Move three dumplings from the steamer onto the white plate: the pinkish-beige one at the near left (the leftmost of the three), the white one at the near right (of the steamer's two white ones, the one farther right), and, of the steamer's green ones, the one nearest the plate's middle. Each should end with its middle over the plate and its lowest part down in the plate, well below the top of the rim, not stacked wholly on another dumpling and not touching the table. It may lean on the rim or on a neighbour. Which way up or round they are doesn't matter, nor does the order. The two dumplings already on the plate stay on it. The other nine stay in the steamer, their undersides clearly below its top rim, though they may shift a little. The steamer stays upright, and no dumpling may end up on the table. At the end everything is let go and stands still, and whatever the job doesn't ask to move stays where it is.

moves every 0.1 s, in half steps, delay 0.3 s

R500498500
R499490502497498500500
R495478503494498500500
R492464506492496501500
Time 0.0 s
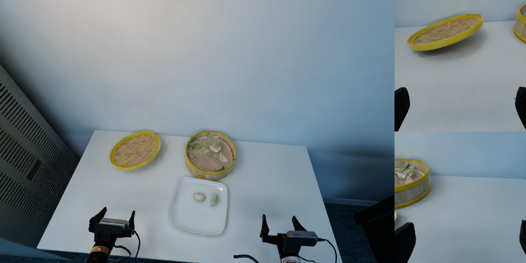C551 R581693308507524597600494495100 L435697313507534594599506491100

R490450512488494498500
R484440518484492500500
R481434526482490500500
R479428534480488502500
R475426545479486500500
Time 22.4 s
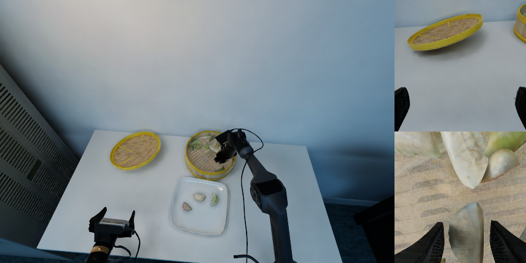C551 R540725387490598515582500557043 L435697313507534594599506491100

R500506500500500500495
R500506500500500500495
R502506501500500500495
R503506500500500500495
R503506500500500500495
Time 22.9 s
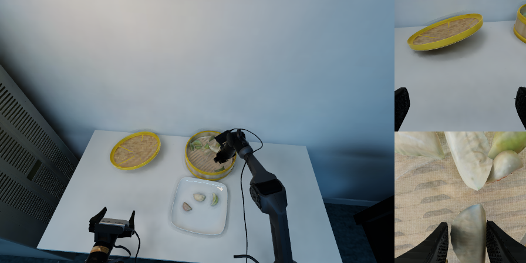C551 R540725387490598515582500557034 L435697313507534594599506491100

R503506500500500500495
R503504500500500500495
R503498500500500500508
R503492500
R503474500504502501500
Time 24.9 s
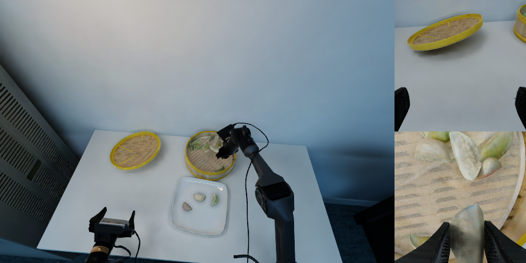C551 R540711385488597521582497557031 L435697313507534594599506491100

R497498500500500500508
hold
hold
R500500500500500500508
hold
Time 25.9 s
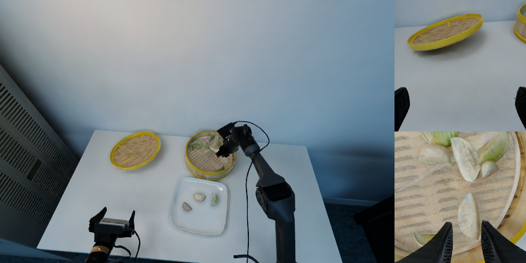C551 R540709385488597523582497557027 L435697313507534594599506491100

R506554502494482495500
R504570501492480494500
R505576504492482494500
R505570507493488496500
R503564505494494498500
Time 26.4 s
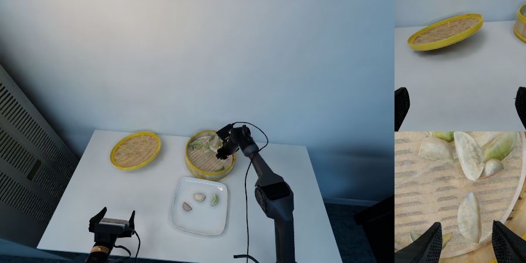C551 R540714385489598519578497563048 L435697313507534594599506491100

R502548507
R502534510500500500500
R502522507
R505518504
R502512504
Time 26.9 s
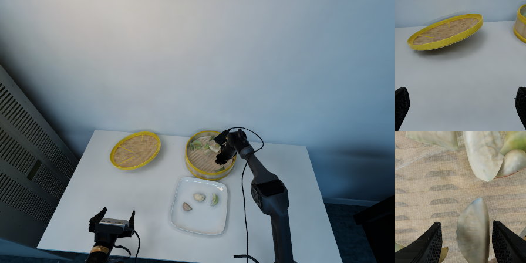C551 R540724385490598514575498567048 L435697313507534594599506491100

R503510505
R502510504500498500495
R502510504500498500495
R502508504500500500495
R502508504500500500495
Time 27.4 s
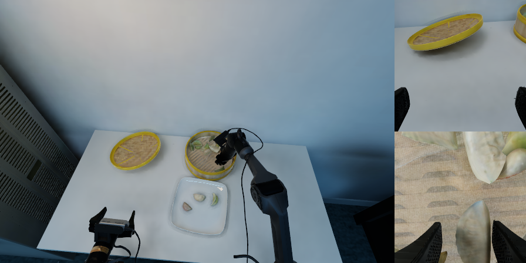C551 R540725385490599514575498567046 L435697313507534594599506491100

R503506503500500500495
R503506503499500502495
R503506503499500502495
R504506501500500500495
R506506500500502500495
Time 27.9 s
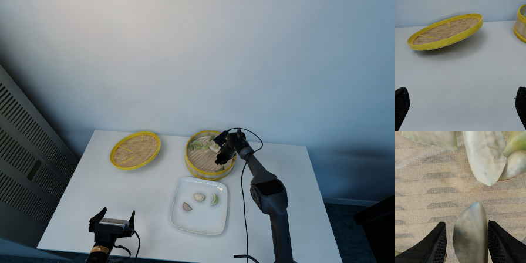C551 R540725386490599514574498567038 L435697313507534594599506491100

R504504501500502500495
R504504498498502499495
R506504500498502499495
R506504500498502499495
R504504498498500499495
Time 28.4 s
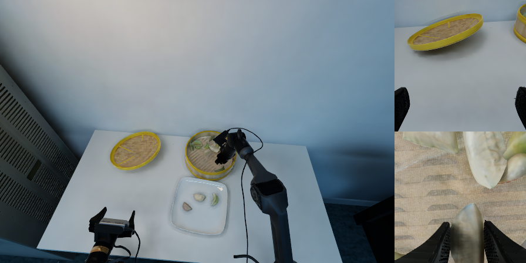C551 R540725386489598514574499567031 L435697313507534594599506491100

R504498498500500500508
R503490500
R503472500503500500500
R503456500506502502500
R503430497510502503500
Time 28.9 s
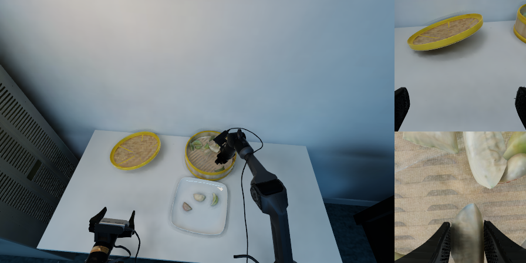C551 R540726386489598514574499567031 L435697313507534594599506491100

R499406492513500503500
R488398490517498504500
R483402489516498506500
R483430489510498503500
R482454490506498502500
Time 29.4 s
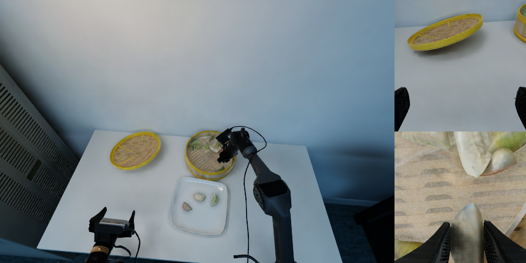C551 R542718386489598518575496566031 L435697313507534594599506491100

R482468490
R482472490
R481472492
R481470492
R485476493
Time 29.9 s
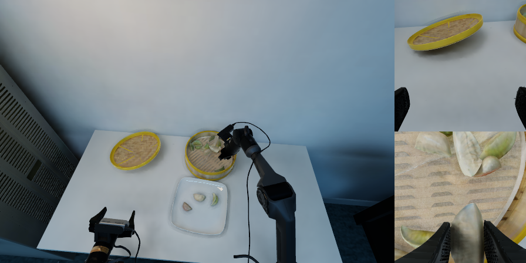C551 R542712385488597522576495565031 L435697313507534594599506491100

R490482494
R494490498
R498494499
hold
hold
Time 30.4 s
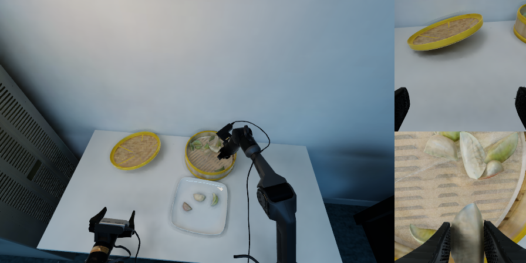C551 R540709384487597522575494566031 L435697313507534594599506491100

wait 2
R496500489
R494500476
R490504450
R484508432498500499500
R482508438
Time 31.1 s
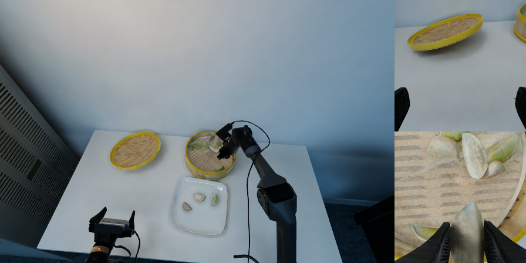C551 R540708383487597522575495566031 L435697313507534594599506491100

R482508435
R483508430500498500500
R482510422
R489508448
R487508447
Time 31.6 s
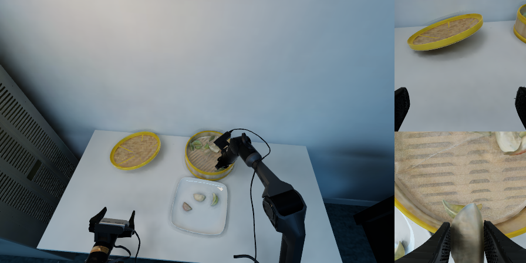C551 R537708368488597520575496566031 L435697313507534594599506491100

R484508439501500498500
R484510423
R486510446
R487510444498500499500
R485510437
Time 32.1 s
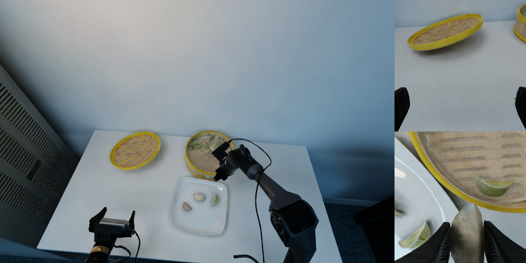C551 R534708354488597519575496567031 L435697313507534594599506491100

R485510422
R482514416498500499500
R482516416
R483516418498500499500
R484530423
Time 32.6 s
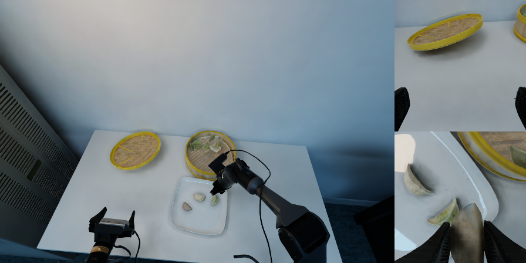C551 R531708339489598518574496567031 L435697313507534594599506491100

R486546427498500499500
R486552439
R491560455497500500500
R494560474
R496558483
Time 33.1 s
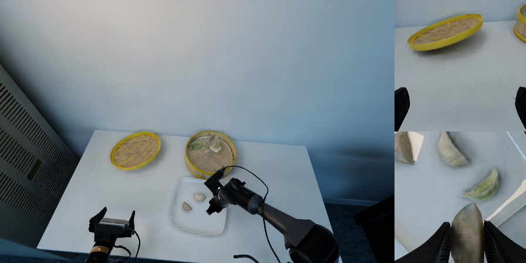C551 R527714322490598516575497567031 L435697313507534594599506491100

R498556487
R499548489
R501542493
R501536496
R501534496
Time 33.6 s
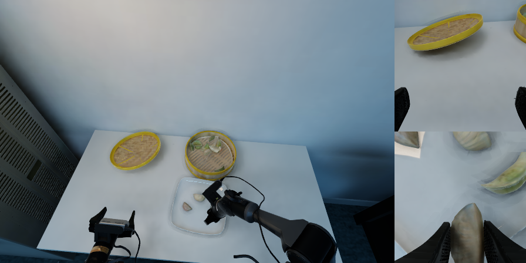C551 R526722319489598516575498566031 L435697313507534594599506491100

R501534496
R504534495497498497500
R504534495
R504528495
R504522495
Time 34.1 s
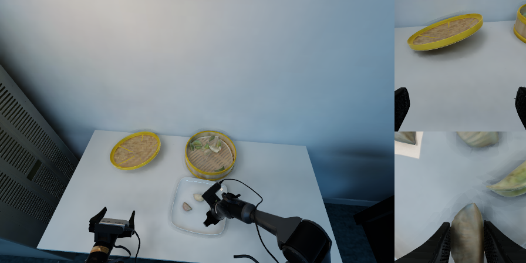C551 R526727318489598516575498566031 L435697313507534594599506491100

R504518495
R504516493
R505516494
R505516494
R504514495
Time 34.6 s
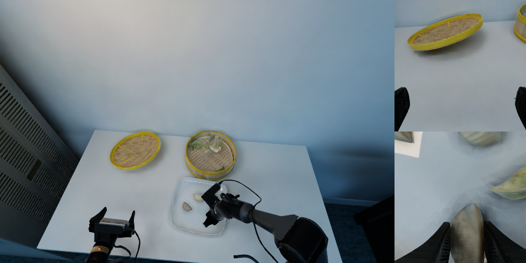C551 R525728319489598516575498566031 L435697313507534594599506491100

R503508497
hold
hold
hold
R500500500501500498515 L504488501497502500500
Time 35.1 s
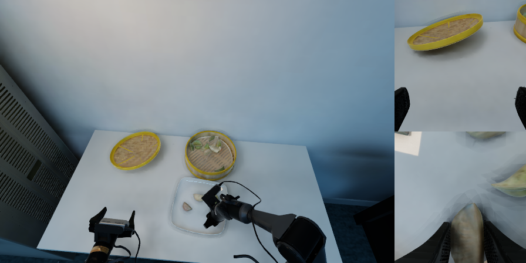C551 R526730318490598515575498566031 L435697313507534594599506491100

R500500500501500498515 L510476503494504500500
R500490500500500500509 L522452511487510500492
R500482500 L533430517482514500492
R501478498 L534430518483514499500
R504446498 L548420533477520499493
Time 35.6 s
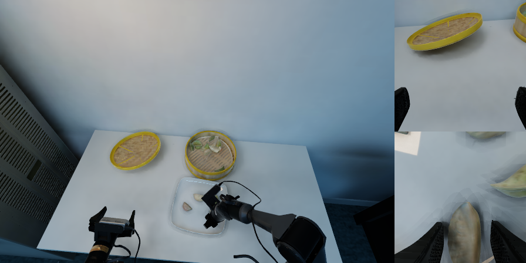C551 R526730318490598515574497567045 L436695314508537593599507489097

R508418499 L561414546472524499493
R523394501 L573410565469528500490
R536384504 L580414576470530498493
R549398505502504501507 L575438572474528499490
R551414504506506500507 L571456565477526499493
